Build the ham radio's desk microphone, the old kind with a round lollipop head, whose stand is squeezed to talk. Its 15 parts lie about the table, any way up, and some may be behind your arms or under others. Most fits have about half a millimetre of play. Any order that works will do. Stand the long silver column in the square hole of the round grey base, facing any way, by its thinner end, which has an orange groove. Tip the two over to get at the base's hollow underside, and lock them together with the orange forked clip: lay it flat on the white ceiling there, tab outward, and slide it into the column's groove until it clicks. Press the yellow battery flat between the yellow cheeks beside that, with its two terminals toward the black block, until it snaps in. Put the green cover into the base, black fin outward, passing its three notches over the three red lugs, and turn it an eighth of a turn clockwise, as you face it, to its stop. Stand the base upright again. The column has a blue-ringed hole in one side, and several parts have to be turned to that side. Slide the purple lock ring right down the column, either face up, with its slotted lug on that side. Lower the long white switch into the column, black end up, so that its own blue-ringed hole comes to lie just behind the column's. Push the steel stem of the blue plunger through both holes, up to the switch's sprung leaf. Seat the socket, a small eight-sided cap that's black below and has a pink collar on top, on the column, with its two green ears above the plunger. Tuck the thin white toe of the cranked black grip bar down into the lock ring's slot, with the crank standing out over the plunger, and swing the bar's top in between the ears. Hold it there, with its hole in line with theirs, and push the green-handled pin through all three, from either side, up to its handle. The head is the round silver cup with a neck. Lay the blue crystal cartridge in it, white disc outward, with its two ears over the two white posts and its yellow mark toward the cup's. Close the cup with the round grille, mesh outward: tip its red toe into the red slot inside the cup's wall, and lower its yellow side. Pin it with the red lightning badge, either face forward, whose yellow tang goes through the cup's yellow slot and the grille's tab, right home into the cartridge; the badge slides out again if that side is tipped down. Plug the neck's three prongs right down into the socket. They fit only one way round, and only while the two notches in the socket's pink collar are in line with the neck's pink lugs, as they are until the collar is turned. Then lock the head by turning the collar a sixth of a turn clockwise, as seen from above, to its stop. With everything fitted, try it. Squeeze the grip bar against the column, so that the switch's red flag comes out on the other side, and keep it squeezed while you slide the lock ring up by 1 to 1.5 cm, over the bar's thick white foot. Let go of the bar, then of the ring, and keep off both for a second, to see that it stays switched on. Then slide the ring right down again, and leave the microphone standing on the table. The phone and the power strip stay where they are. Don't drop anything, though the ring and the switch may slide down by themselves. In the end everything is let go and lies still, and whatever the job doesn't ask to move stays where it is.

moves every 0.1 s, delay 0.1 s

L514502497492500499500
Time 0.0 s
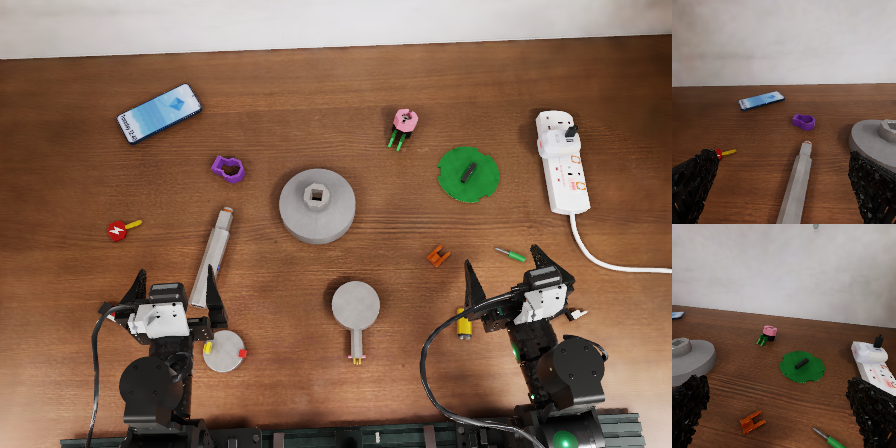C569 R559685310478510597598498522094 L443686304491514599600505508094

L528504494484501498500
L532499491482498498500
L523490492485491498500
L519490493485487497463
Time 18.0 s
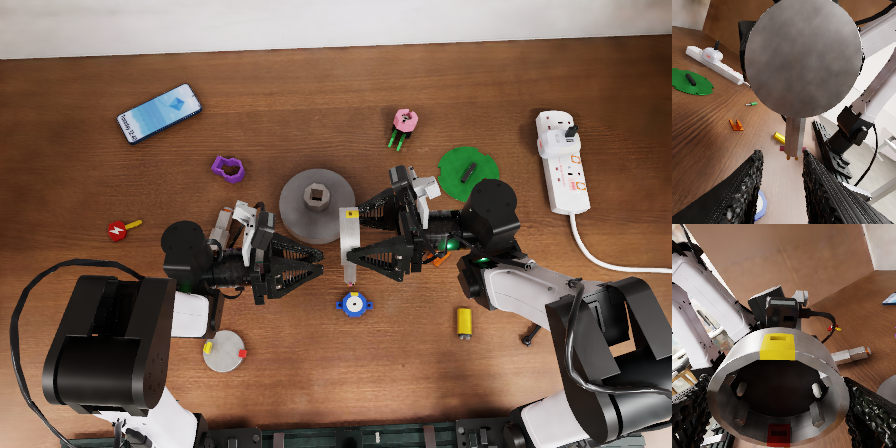C569 R503677314400500495496551586080 L495690308600500507506449414031

L499498493
L499501494496501500500
L500501496
L500500497
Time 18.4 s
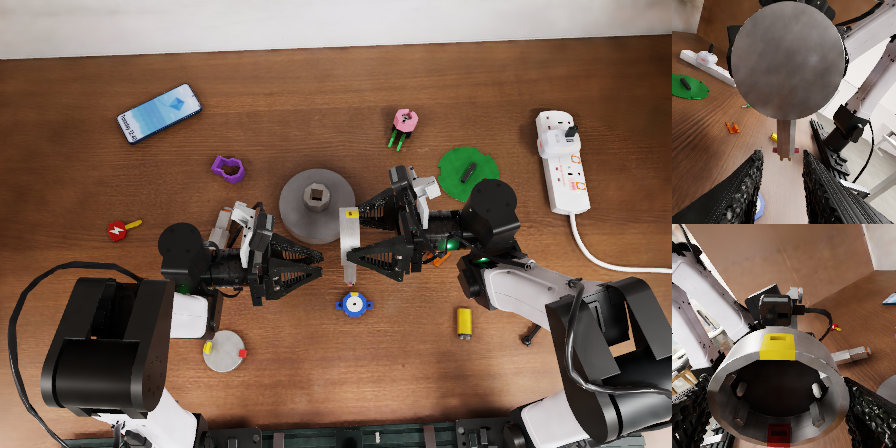C569 R503677314400500495496551586080 L495689306600499505504450414031

hold
hold
hold
hold
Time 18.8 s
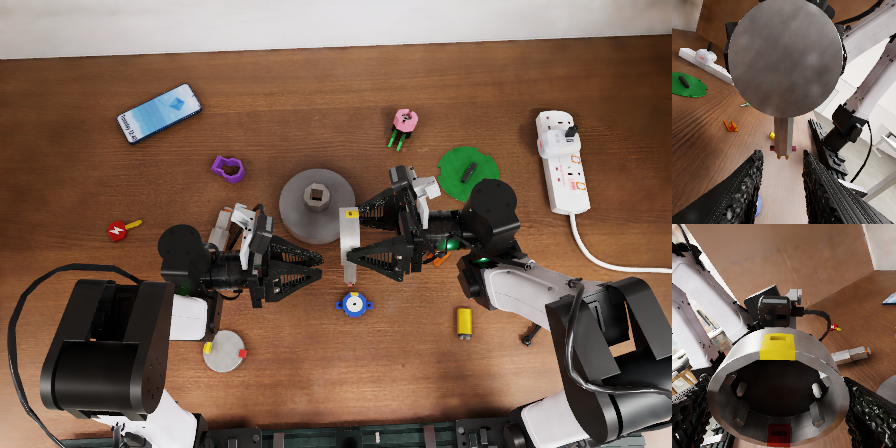C569 R503677314400500495496551586080 L495689306600499505503449414031

R497494497498502498490 L488498502501492500500
R495488494496503497490 L476496503500484501500
R490492491495506494490 L467497505498478502500
R487501492496508492490 L466497507499475502500
R485514494495509488490 L465499509502474504500
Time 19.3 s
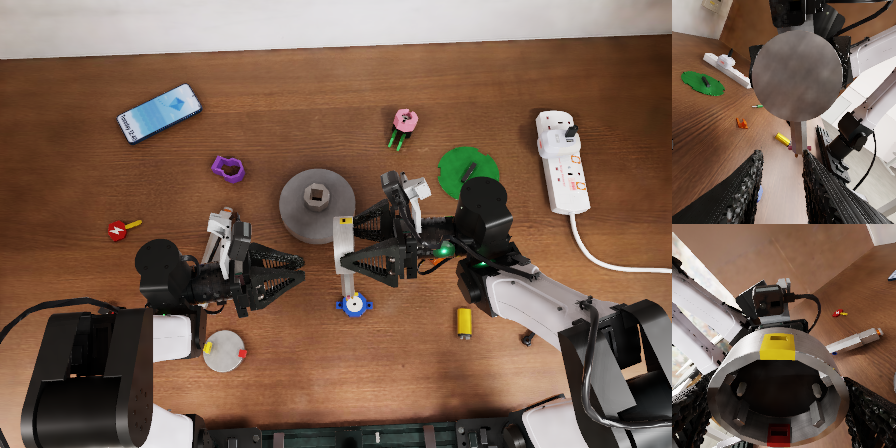C569 R500678309400508495502565576080 L486687305597500523520447418031

R485519497494510485490 L465502509499474504500
R486518498497509483490 L464501509501474506500
R486514500500508483490 L463501509501474507500
R485512502503507482490 L463500509501475508500
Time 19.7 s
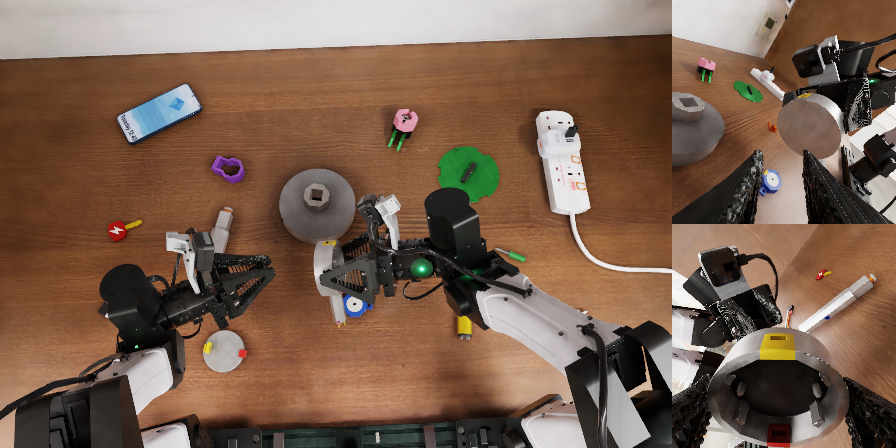C569 R495690304405530498523576561080 L474687306587505549543443430031

R486512502504505481490 L463500509502475509500
R486514502504503480490 L461495511503475511500
R486515503504502479490 L458491513502475512500
R486517503505501479490 L458492512501476513500
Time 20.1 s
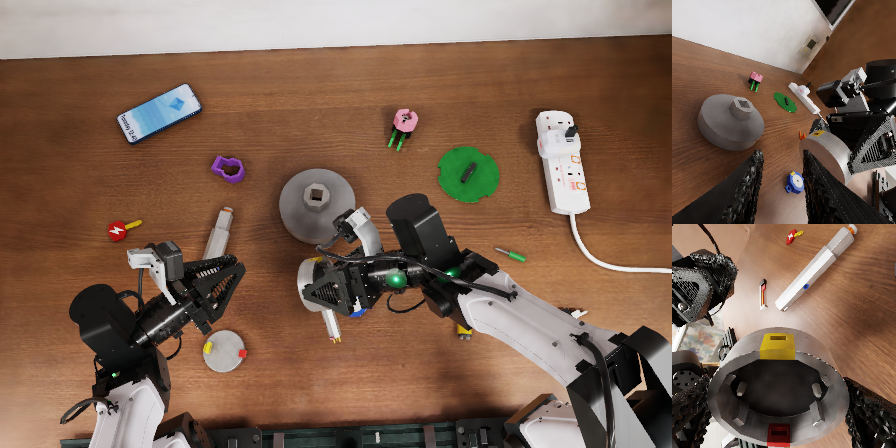C569 R491698301415553497543571556080 L463687306571513570563443447031

R487519502505500478490 L457491513501476514500
R488518502506498478490 L457491511500477515500
R488516503506497478490 L456492510498476515500
R488515503507496479490 L455492510498477516500
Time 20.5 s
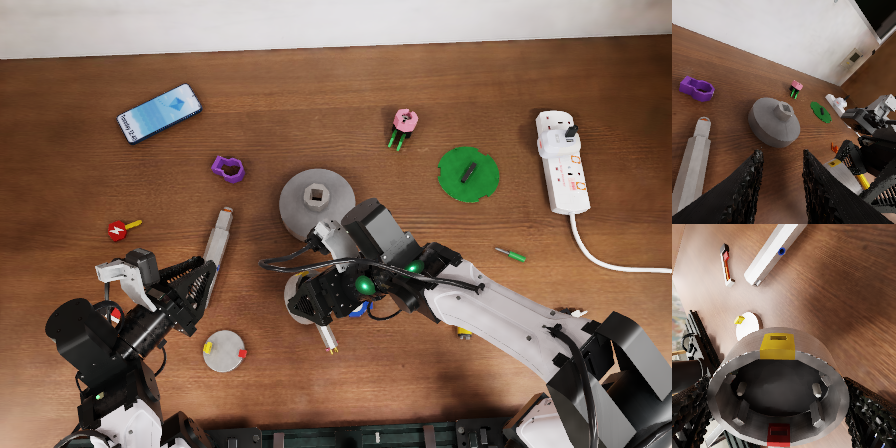C569 R488705297431572494557560556080 L452687307553522582577447465031

R488515503508495479490 L454492510496477516500
R489515502508494479490 L453492509494477516500
R489516503508493479490 L452492508494477516500
R489516503509492479490 L453494508492478516500
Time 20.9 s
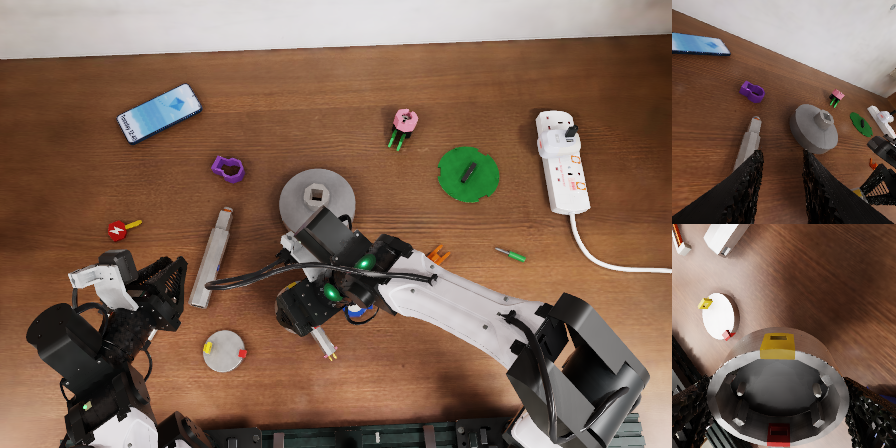C569 R485711295452587492567543561080 L441687308530534589588454487031

R489516503509491480490 L455498507489478515500
R490515502509490480490 L453496506488478515500
R491515502509490480490 L450495506488477515500
R491515503509489480490 L450493505488478516500
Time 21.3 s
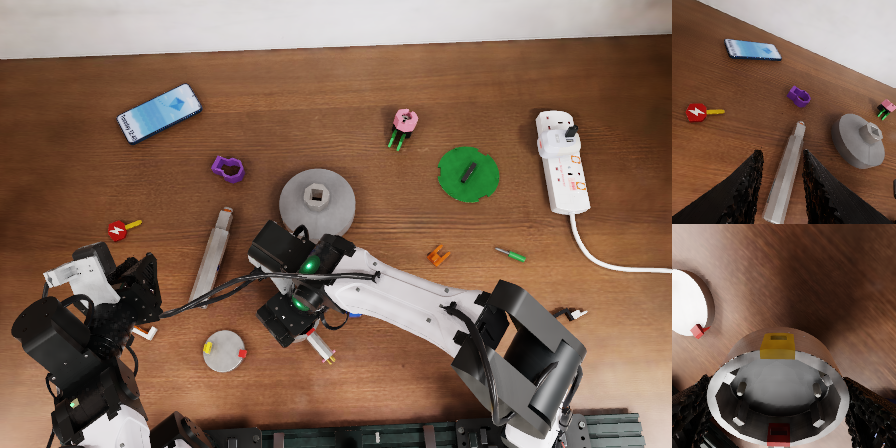C569 R482717292475597492569523569080 L428688309506546589593465512031

R491516503509488480490 L451493504487478516500
R493515504509490485490 L454494503487480515500
R495514506508492489490 L458493502488482514500
R499511506506494492490 L464494502489485512500
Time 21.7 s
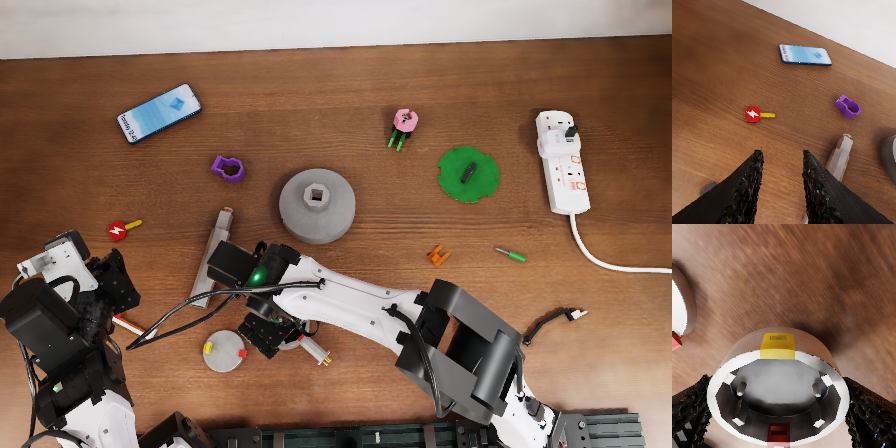C569 R479722290495600495564507577080 L415687309482556581591479535031

R500506507504496495490 L475493502492490509500
R500505505503497497490 L479493502493492508500
R500503504502497498490 L482493502494493507500
R500504504502498499490 L482492503494494507500
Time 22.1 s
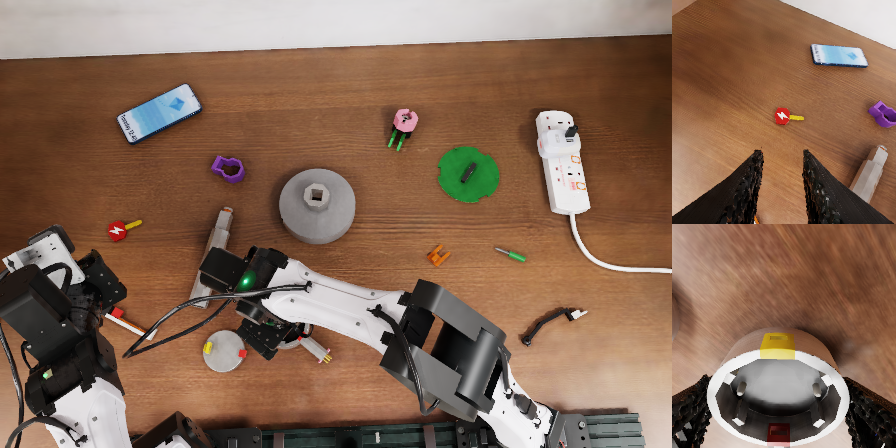C569 R479724291500600498562502578080 L409687308470561573588488546031

R500504503502498499490 L484493503494495506500
R501504503502498499490 L485492504494495506500
R501505503502498499490 L486492504495496506500
R501506502501498499490 L485492504495496506500
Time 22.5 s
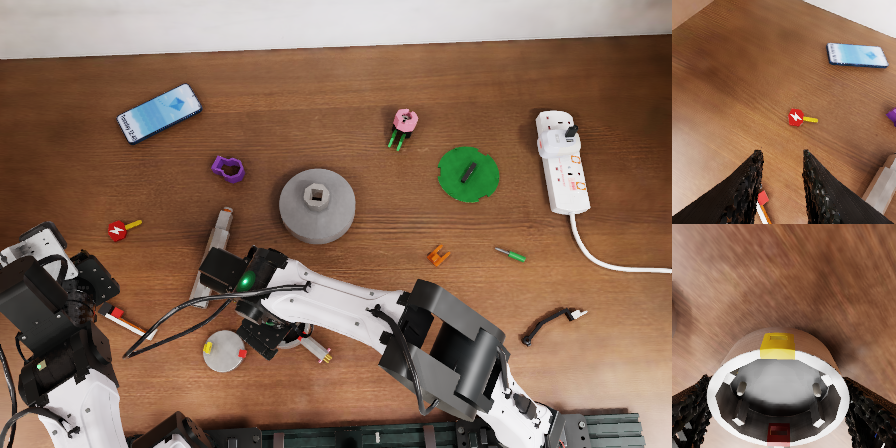C569 R479725291500600498562501578080 L405687308464563568585493551031

R502507502 L487493504496496505500
R502507501501498498490 L491493504497498504500
R503506501501498498490 L494493504498499503500
R503506501501498498490 L495493505498500503500
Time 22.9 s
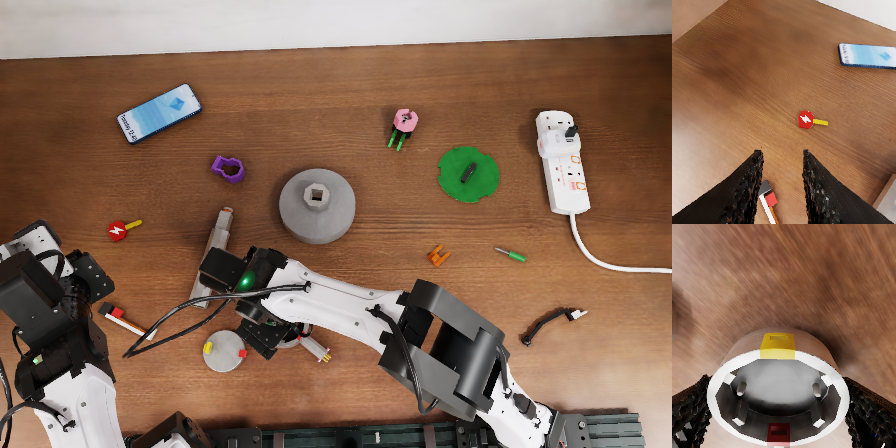C569 R478725292500600498562501578080 L403687308460564566584496555031

R503505501501498498490 L496493506498500503500
R503505502501498498490 L496493506498500502500
R502505501 L497495504
R502504501 L498498502
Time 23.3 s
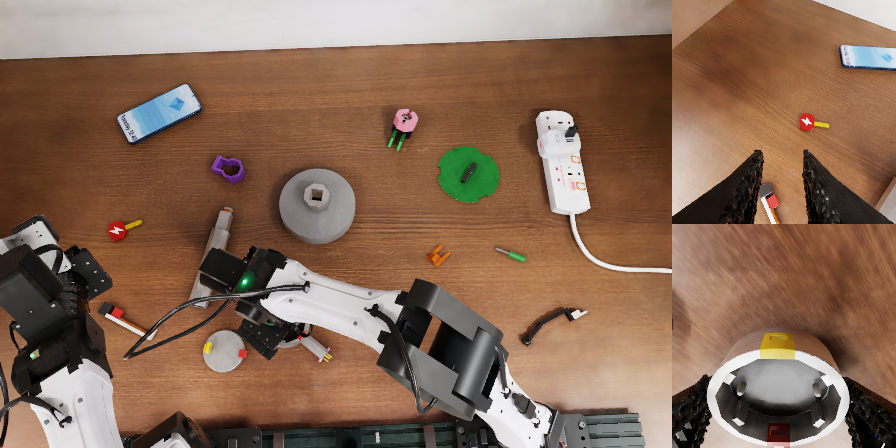C569 R479725292500600499561501579080 L402686309459564565584498555031

R502503501
R502503500
R502503500
R502503500
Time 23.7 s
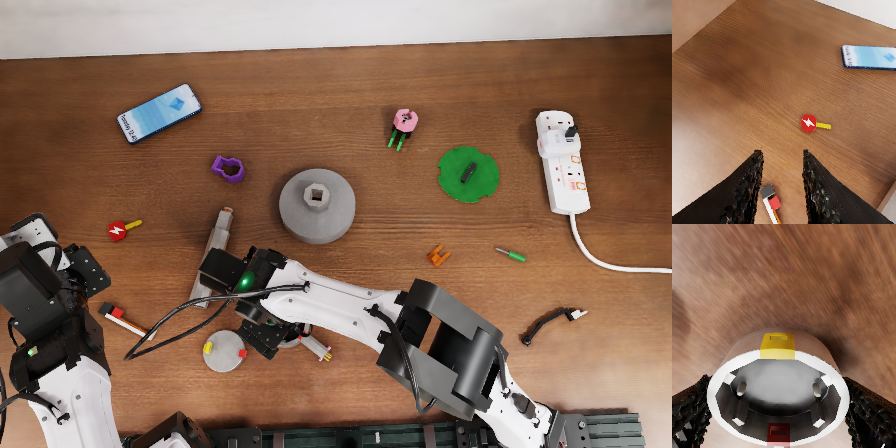C569 R479725292500600499560501580080 L402686309459565564584499555031

R502503500
R502503500
R502503500
R502503500
R502503500
R502503500
R495493503502500502514
R489484506503500505514
R491481505502500505510
R492477503500500505500
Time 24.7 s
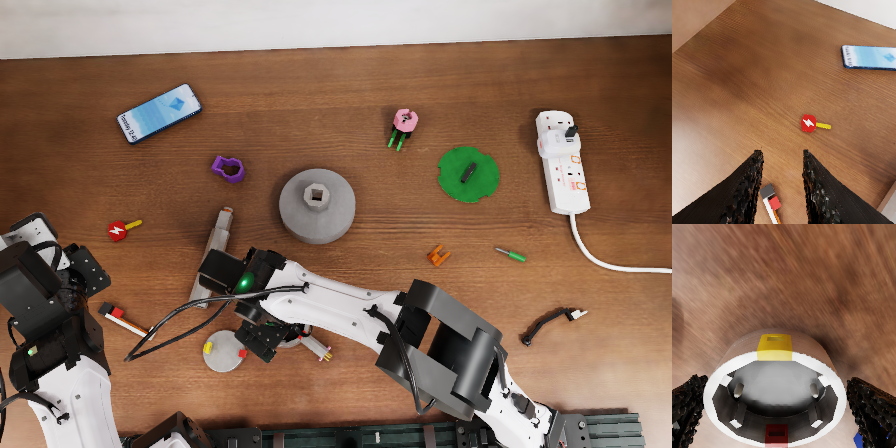C569 R479726292501600501560499580093 L402685309459565564584499555031

R496472500499500503500
R499467498498500501500
R498471499
R492475501500501505500
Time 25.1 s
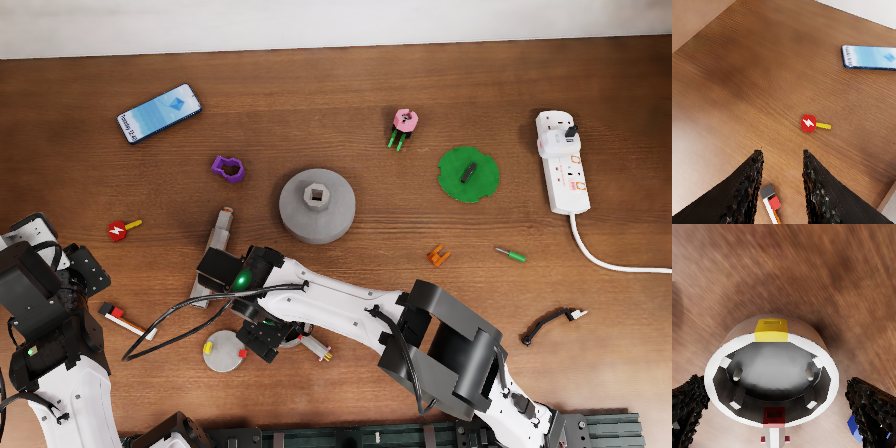C569 R481723292505600499560498580093 L402685309459565564584499555031

R492478502501501506500
R492478502500501506500
R492479501500500506500
R492479501500500506500
R492481501500501506500
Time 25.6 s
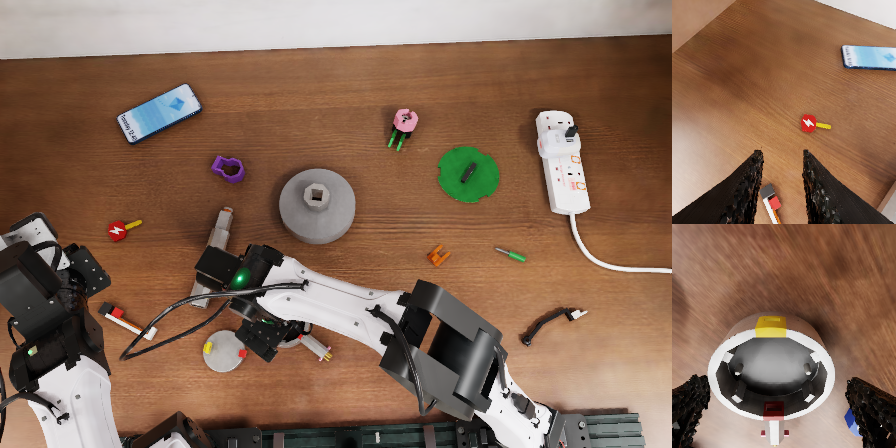C569 R480722292505600500560498580093 L402685309459565564584499555031

R494483500500501505500
R496488500500500504500
R498495499
hold
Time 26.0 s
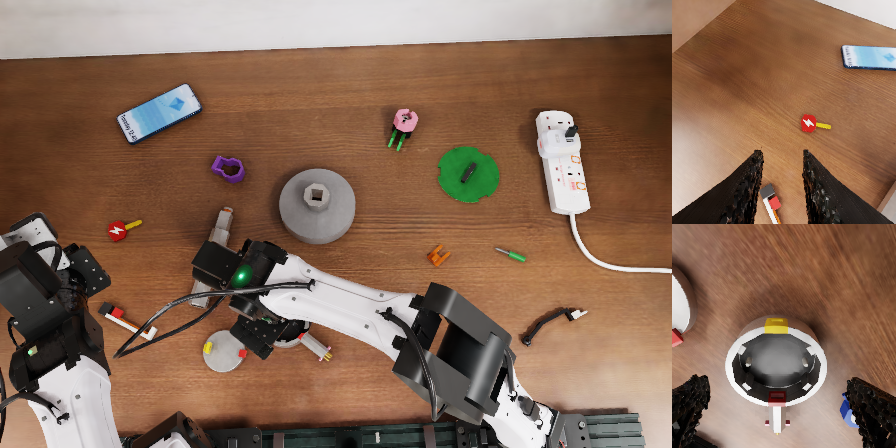C569 R479717293500600501560499580093 L402685309459565564584499555031

R500502499
hold
hold
hold
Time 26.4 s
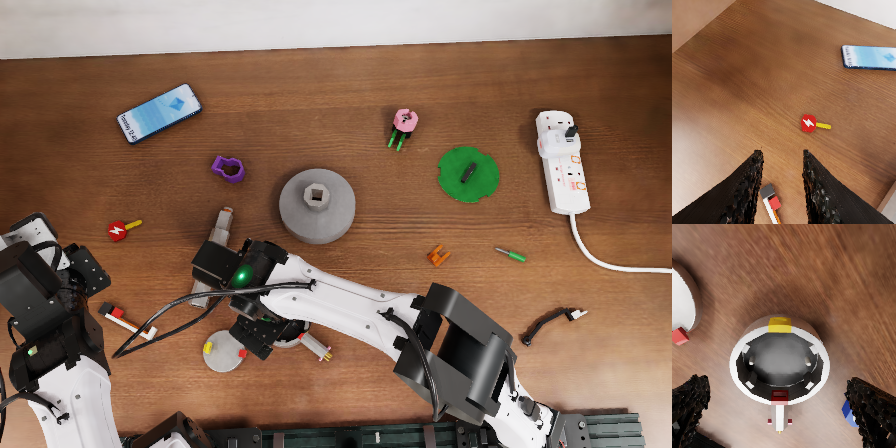C569 R478717292500600500560500580093 L402685309459565564584499555031

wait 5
R516502502499494498500
R531502504498488496500
R534502503498488496500
R533496506500484499480
R532491506500479500480
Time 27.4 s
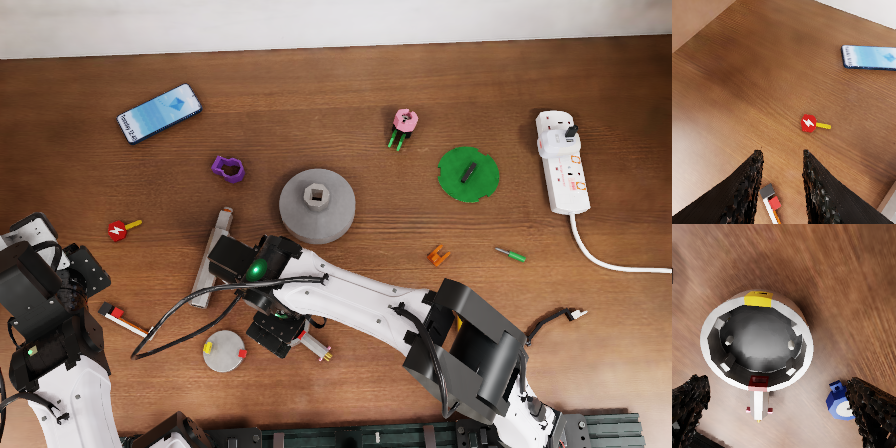C569 R486717293503600498553500585088 L402685309459565564584499555031

R534489507501475501490
R534489509501473501500
R536490508501472501500
R534492507501473500500
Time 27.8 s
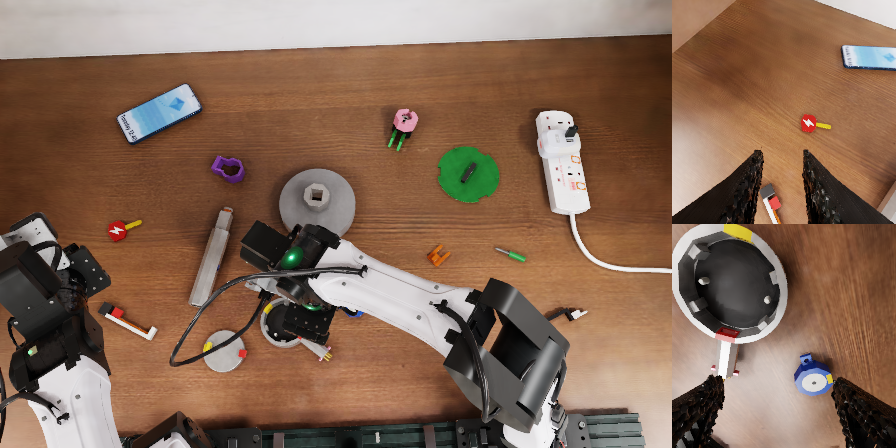C569 R497713296502600499530501595073 L402685309459565564584499555031

R525496505501479500500
R522497504500481500500
R522499503500483499500
R522499503500485499500
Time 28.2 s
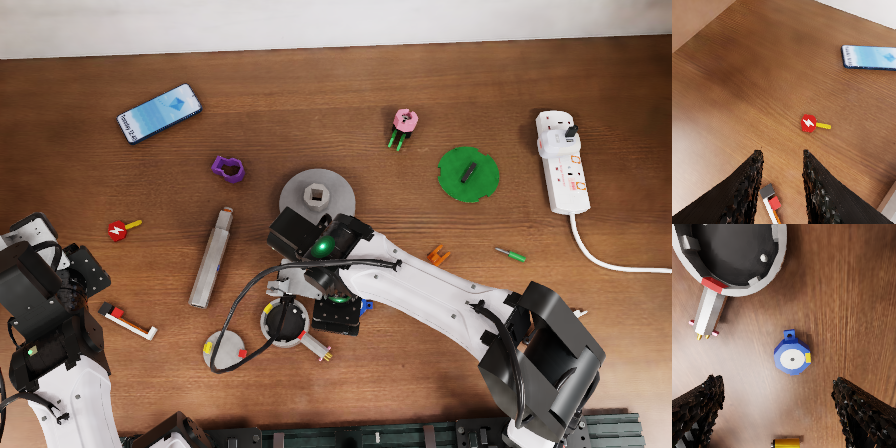C569 R504710298501600499511501599073 L402685309459565564584499555031

R519499502500487499500
R514501500500490499500
R510506499500494499500
R508510498500496499500
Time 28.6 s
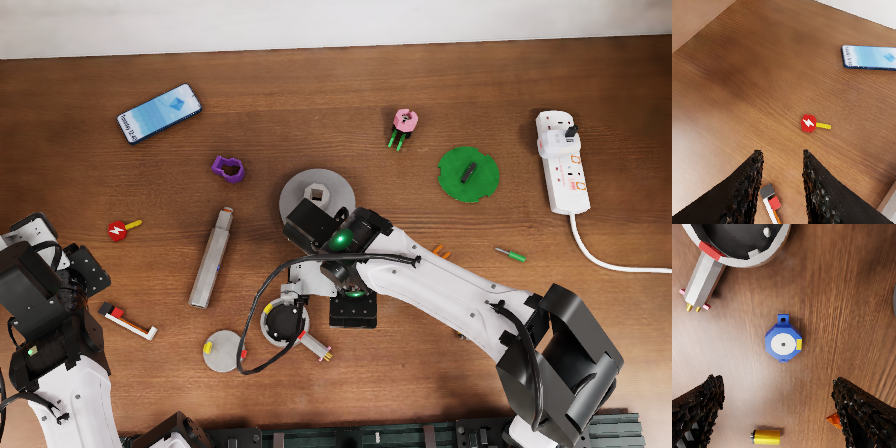C569 R507709299500600500501500600073 L402685309459565564584499555031

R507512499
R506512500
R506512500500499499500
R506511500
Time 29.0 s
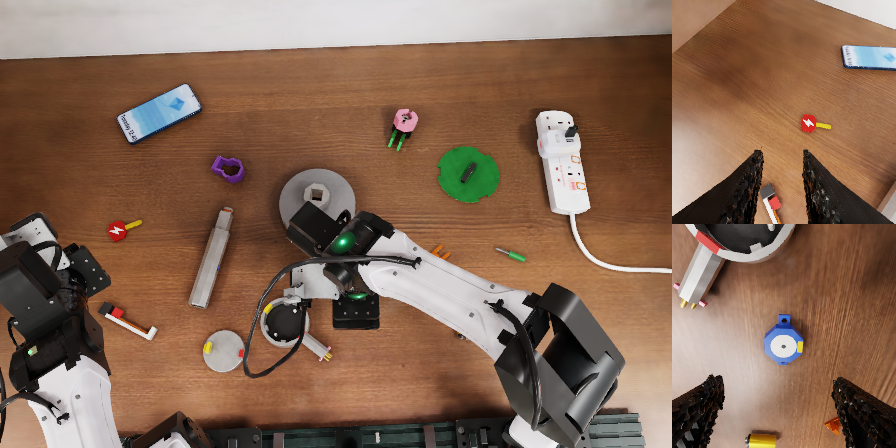C569 R507711299500600500498500600073 L402685309459565564584499555031

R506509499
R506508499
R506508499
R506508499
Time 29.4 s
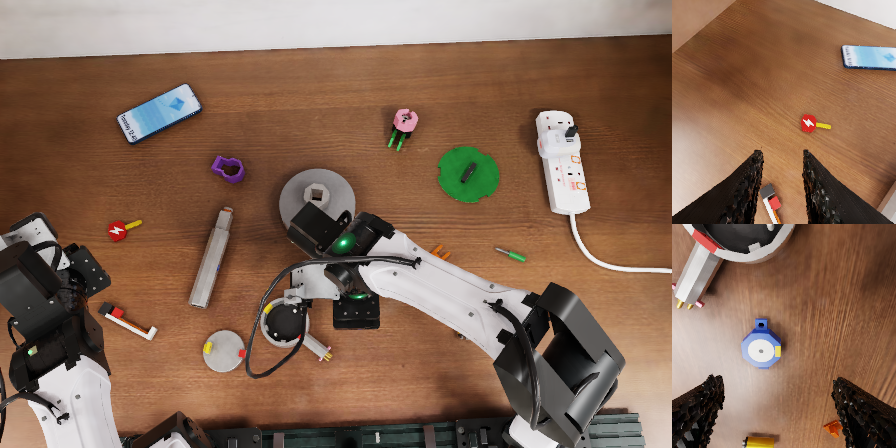C569 R507712300499600500497500600073 L402685309459565564584499555031

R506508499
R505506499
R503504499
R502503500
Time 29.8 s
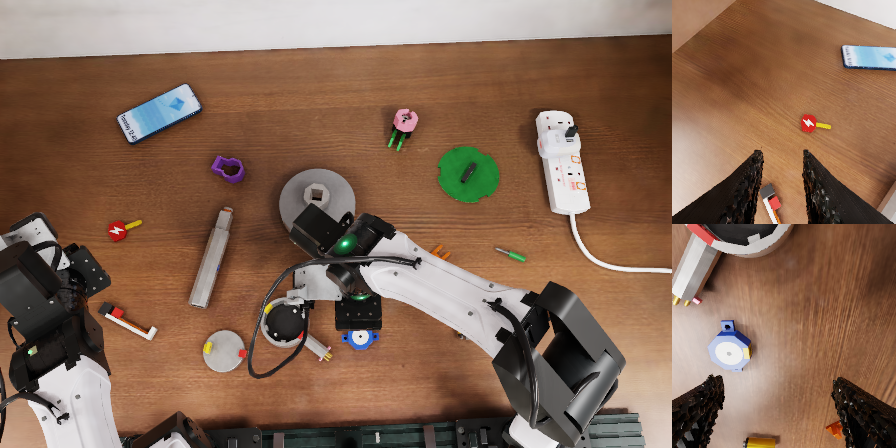C569 R508713299500600500497500600073 L402685309459565564584499555031

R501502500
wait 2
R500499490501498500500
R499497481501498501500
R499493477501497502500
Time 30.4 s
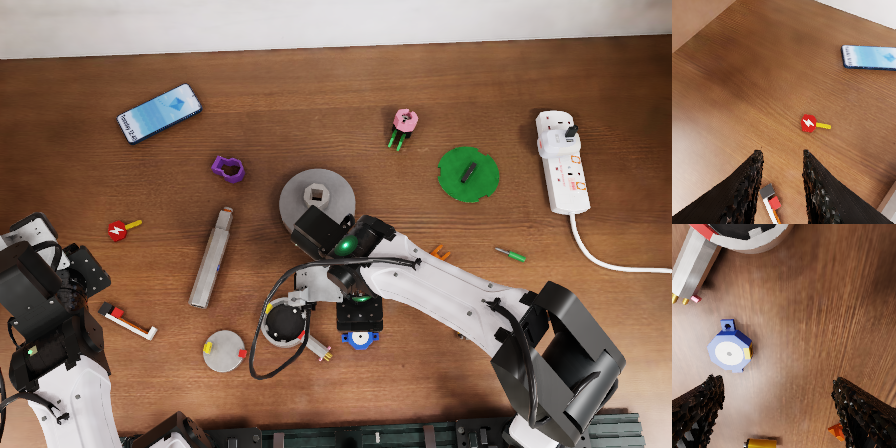C569 R510715297502600498496502600073 L402685309459565564584499555031

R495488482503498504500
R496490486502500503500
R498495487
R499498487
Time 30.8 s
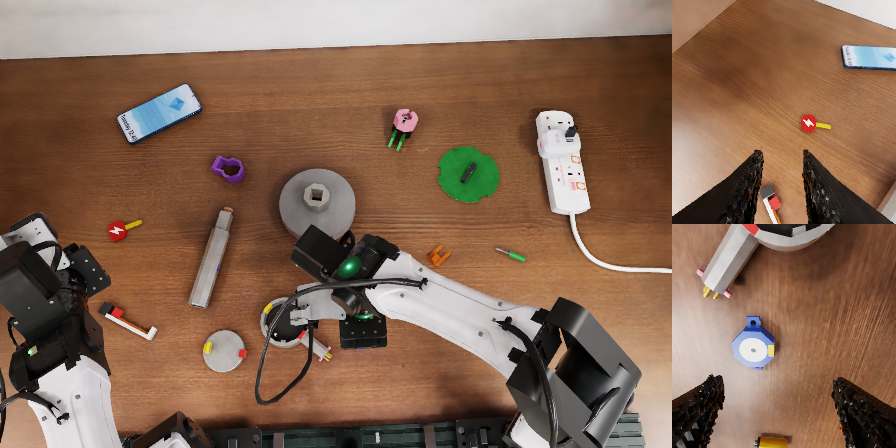C569 R510714292501600499494501600073 L402685309459565564584499555031

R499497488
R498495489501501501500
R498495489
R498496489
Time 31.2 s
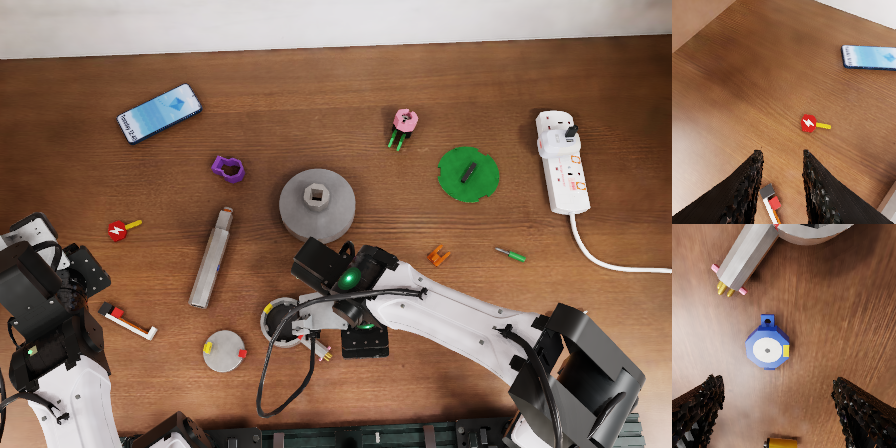C569 R511715289502600499494501600073 L402685309459565564584499555031

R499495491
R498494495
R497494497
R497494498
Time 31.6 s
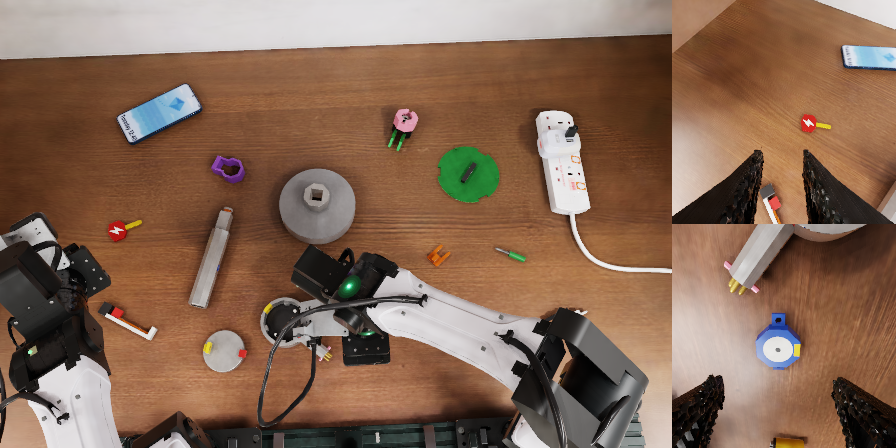C569 R511715287502600499494502600073 L402685309459565564584499555031

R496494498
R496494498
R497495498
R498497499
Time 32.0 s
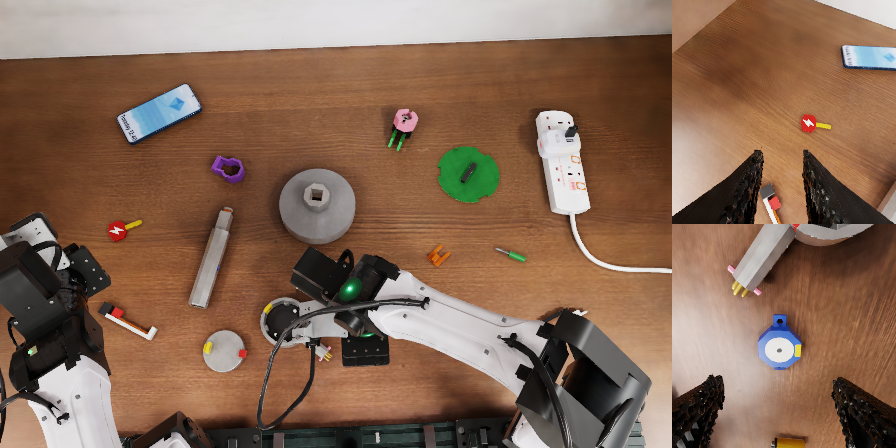C569 R510714287501600500494500600073 L402685309459565564584499555031

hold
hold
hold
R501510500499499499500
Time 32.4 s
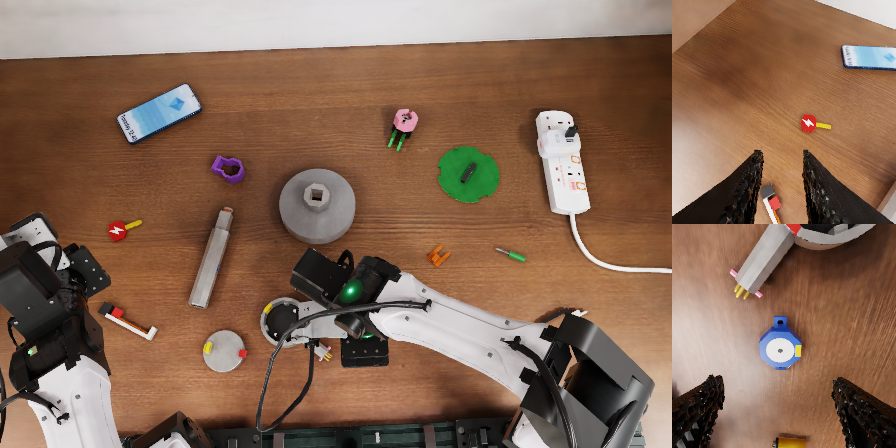C569 R510714286500600500495500600073 L402685309459565564584499555031

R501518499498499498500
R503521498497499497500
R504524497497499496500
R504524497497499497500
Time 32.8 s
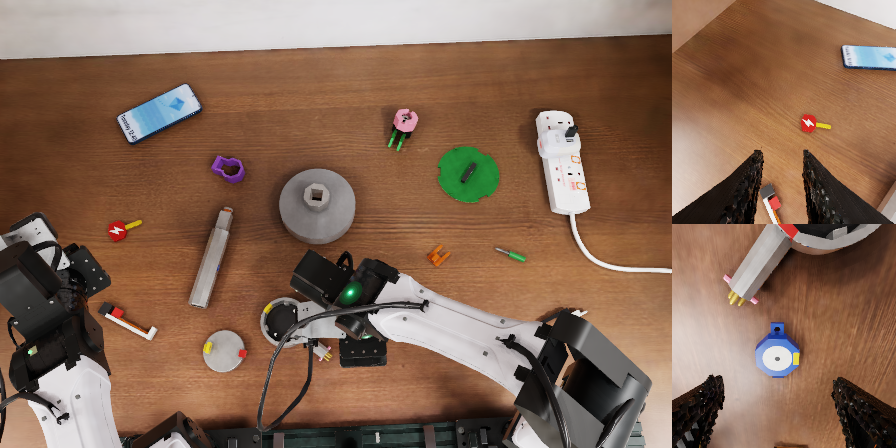C569 R509717287499600501495499600073 L402685309459565564584499555031

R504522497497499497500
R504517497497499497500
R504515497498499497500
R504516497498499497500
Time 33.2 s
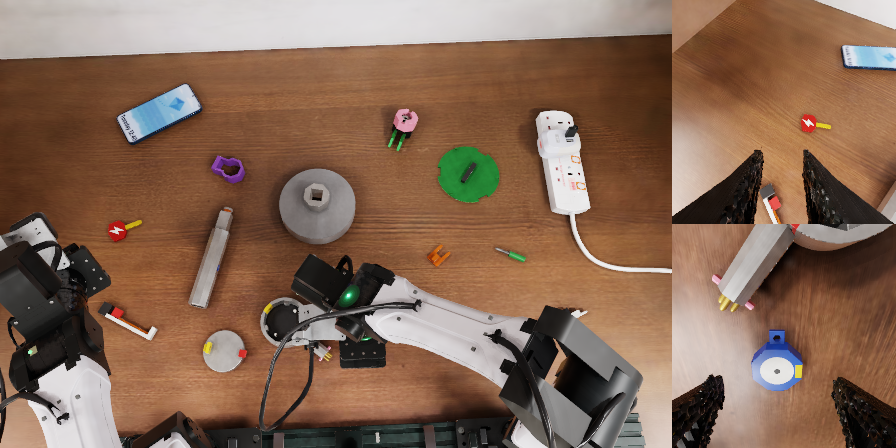C569 R510720287499600501495499600073 L402685309459565564584499555031

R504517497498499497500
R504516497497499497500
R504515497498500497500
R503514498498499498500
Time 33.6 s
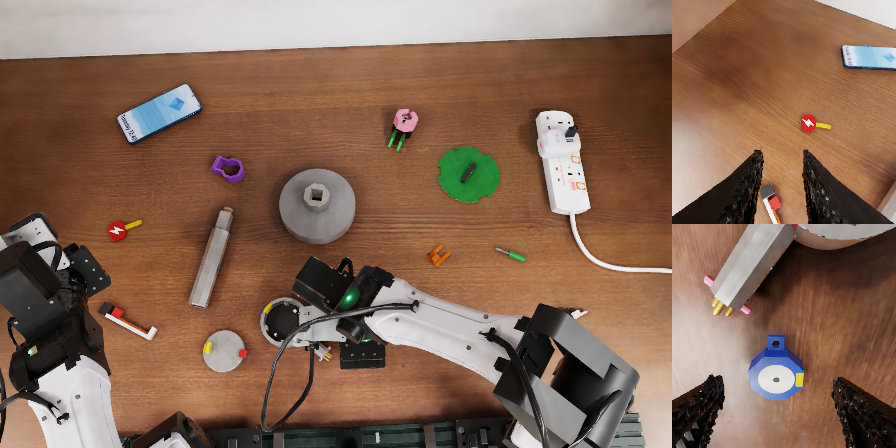C569 R509723287498600501495499600073 L402685309459565564584499555031

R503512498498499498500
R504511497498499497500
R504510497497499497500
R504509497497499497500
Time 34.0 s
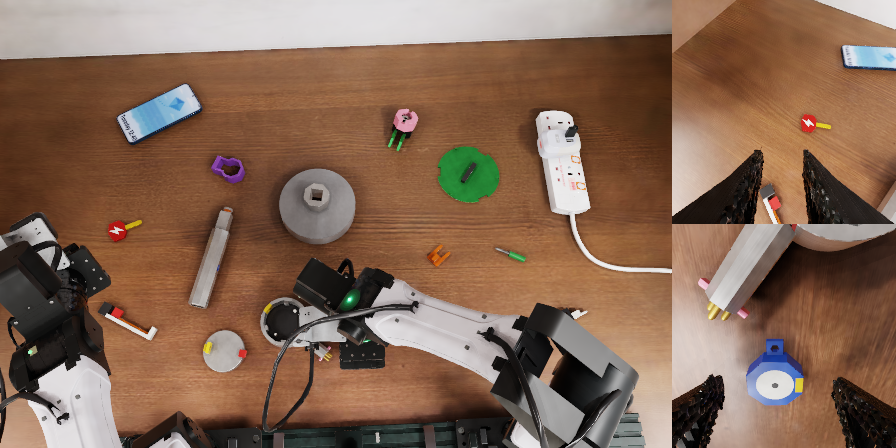C569 R509724287498600502495498600073 L402685309459565564584499555031

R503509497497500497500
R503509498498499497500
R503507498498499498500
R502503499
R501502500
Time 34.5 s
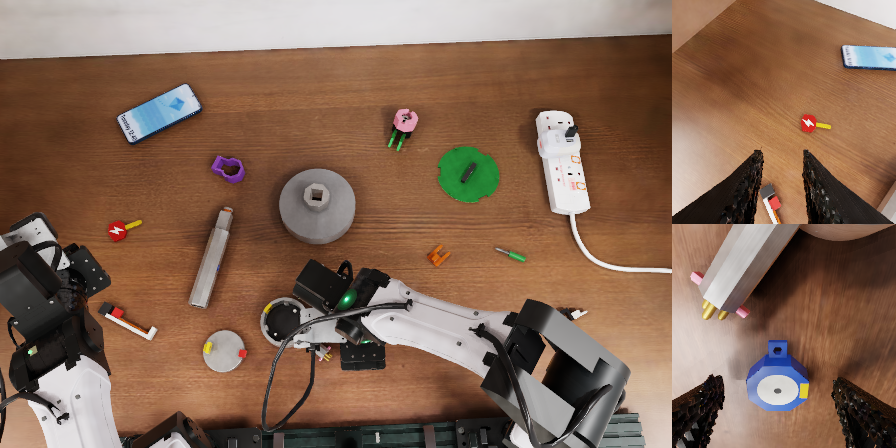C569 R510726287500600500495500600073 L402685309459565564584499555031

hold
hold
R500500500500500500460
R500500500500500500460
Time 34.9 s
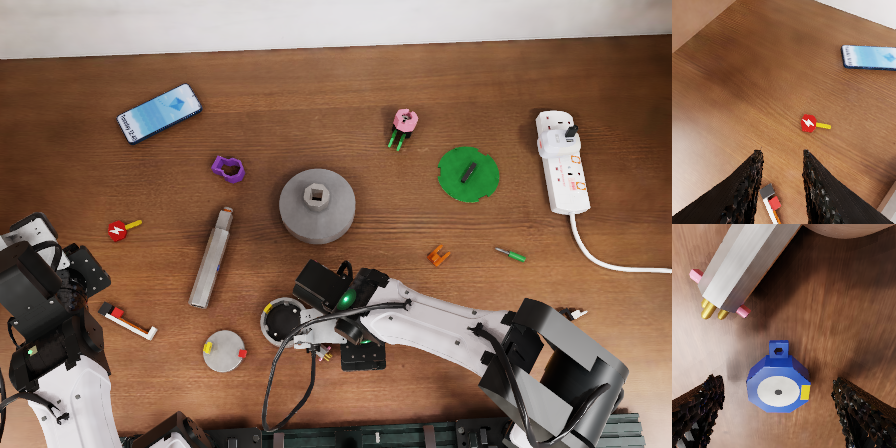C569 R510726286500600500494500600063 L402685309459565564584499555031

R500500500500500500475
R500500500500500500487
R500500500500500500488
R500500500500500500488
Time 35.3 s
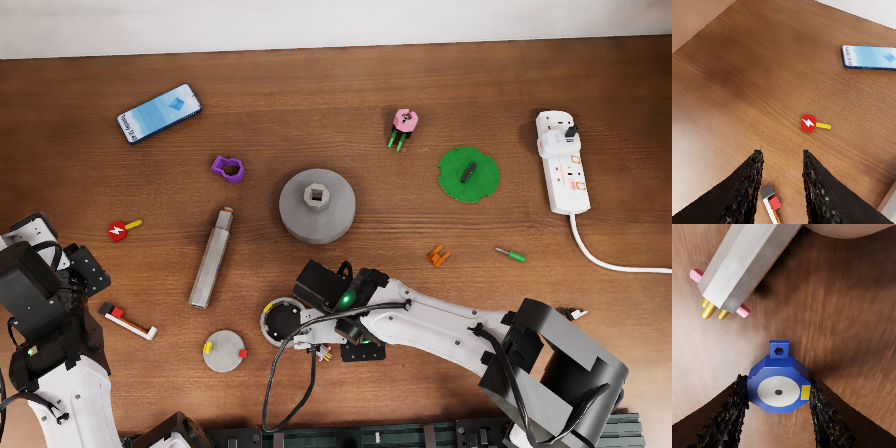C569 R510726286500600500494500600039 L402685309459565564584499555031

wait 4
R492480504502498502490
R484460508504496505490
R474459510503489505490
R465464511503482505490
R465471508502476503490
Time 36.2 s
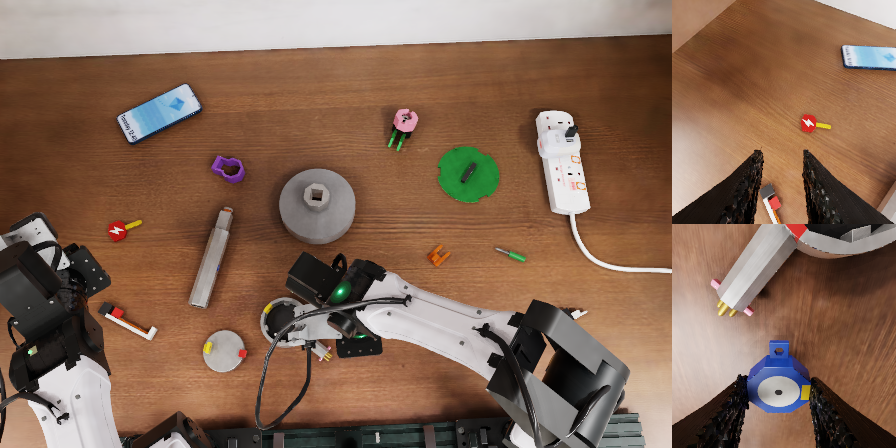C569 R507719288500600500489500599039 L402685309459565564584499555031

R467479505501474501490
R468483504501473501490
R467483504501472501490
R467486505501472501490
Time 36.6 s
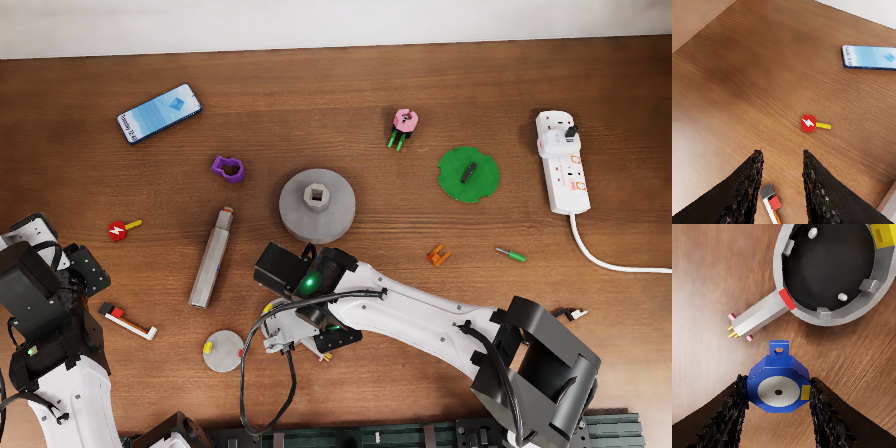C569 R497714290500600500465500594039 L402685309459565564584499555031

R466489505501472502490
R467492505501472502490
R468494504501472501490
R477495502501479501490
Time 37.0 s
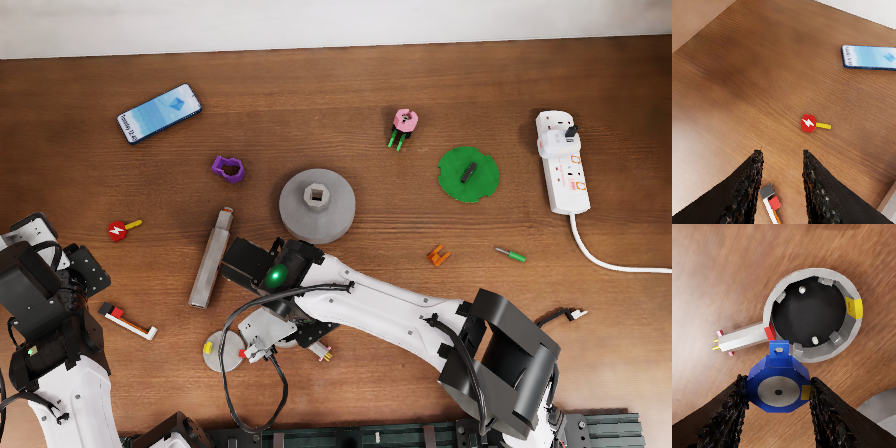C569 R488712291500600500441500581039 L402685309459565564584499555031

R479497502501481501490
R481497502501483501490
R480498503501484501490
R483498501501487501490
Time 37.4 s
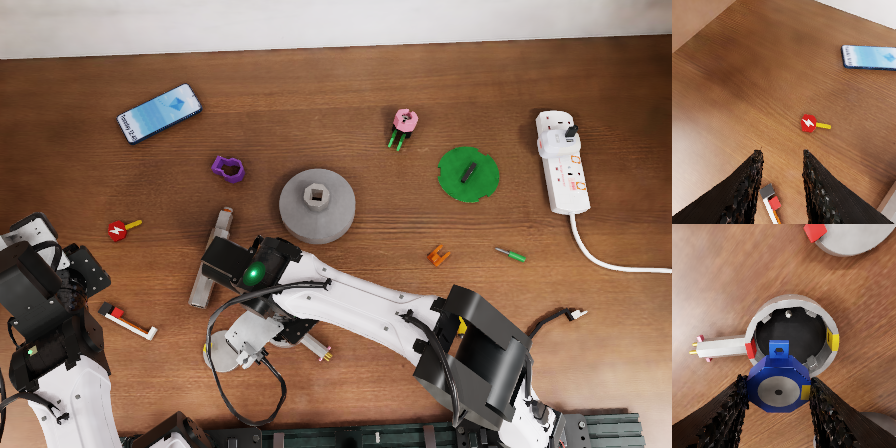C569 R482713292500600500427500568039 L402685309459565564584499555031

R488499500501491501490
R492500499500494501490
R494501500500496501490
R495503500
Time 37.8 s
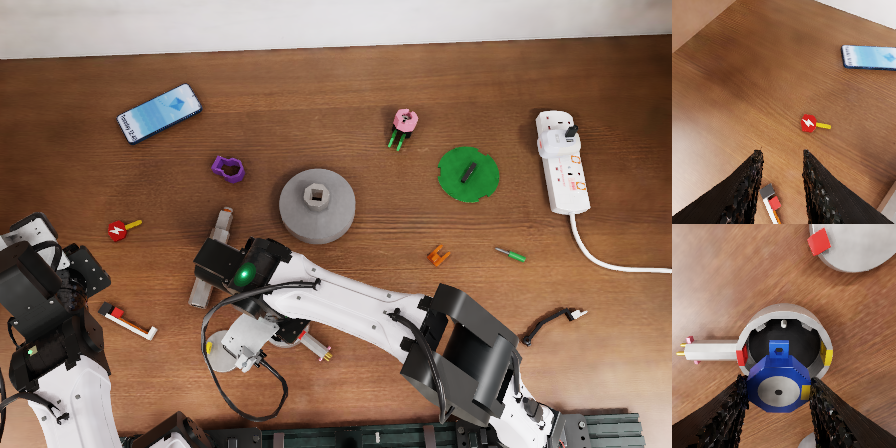C569 R480715292501600499421501562039 L402685309459565564584499555031

R495505499
R496504499
R498503497
R500502497
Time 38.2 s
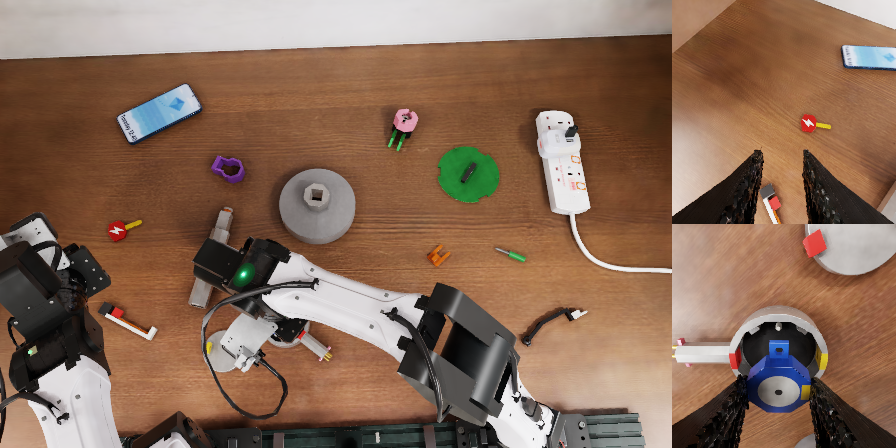C569 R479716293500600500421500561039 L402685309459565564584499555031

R499502497
R499502497
R499502497
R499502497
R499501498
R499500498
